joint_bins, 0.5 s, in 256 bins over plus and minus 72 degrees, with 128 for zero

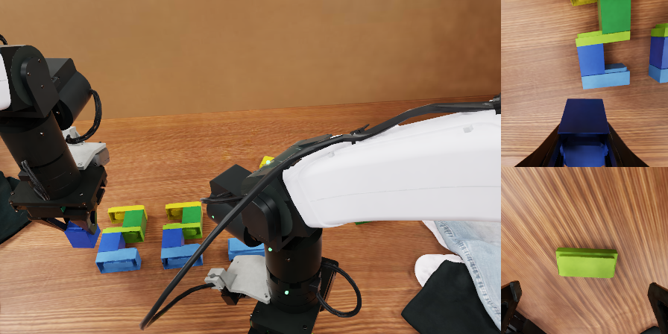R joints 42 90 52 -56 0 -20, 174 -91 57, -6 -5 -100, 89 -46 -3, 93. L joints -10 100 78 -66 -1 -4, 321 195 115, 4 0 -100, -10 -99 -1, 30. Camera -56 -36 543, 75 -3 -66, -6 -100 -3

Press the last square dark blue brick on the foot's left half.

128 128 128 128 128 128 255 96 156 164 120 128 91 54
